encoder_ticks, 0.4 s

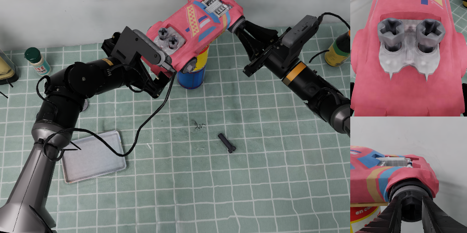R joints 2 113 -62 -43 -58 31, 514 -143 228, 78 62 1, 62 -78 -6, 18. L joints -15 105 -91 -44 43 58, 453 58 247, 48 -59 -64, -77 -63 1, 93. Camera 91 49 953, 32 -3 -95, -10 -100 0
2072,3331,1339,1560,1393,2401,18,1874,3248,1015,1548,2538,2704,93

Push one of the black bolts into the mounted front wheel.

2069,3330,1346,1543,1395,3094,15,1874,3248,1015,1548,2538,2704,83
